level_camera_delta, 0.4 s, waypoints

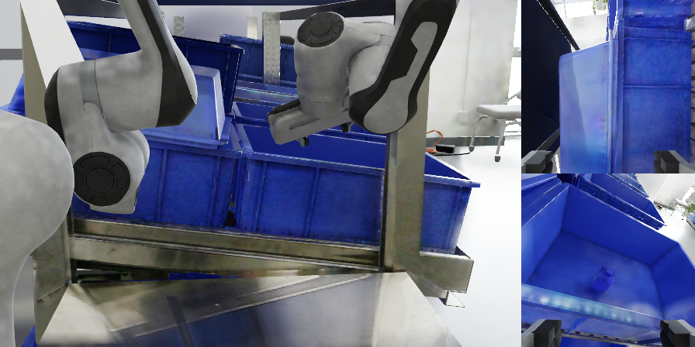R 122 202 1121, 11 69 72, 94 -30 14, 70. L -217 183 958, -10 2 99, -15 99 -4, 78. Camera 451, 0 24 97, 100 0 0

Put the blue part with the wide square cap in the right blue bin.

R500495482503499500501 L500500500500500500501
